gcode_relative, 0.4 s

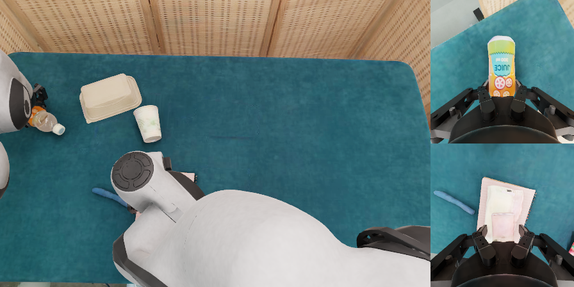R 305 99 66, 0 0 -100, 19 -98 0, 76. L 570 512 35, 9 21 -97, 89 -46 -2, 56. Camera 172 -29 865, 37 0 -93, 3 -100 1

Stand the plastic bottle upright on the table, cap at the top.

T1 G91 G1 X0.5 Y-2.2 Z3.6 A0.0 B0.0 C0.0 S77.0
T2 G91 G1 X0.1 Y-0.1 Z3.0 A0.0 B0.0 C0.0 S16.5
